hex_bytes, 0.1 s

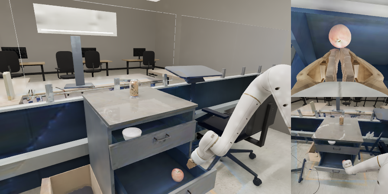R 268 679 829, -30 86 40, -79 1 -61, 0. Camera 350, 0 28 96, 100 -1 0

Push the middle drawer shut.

83480F7D58077E680AFFF
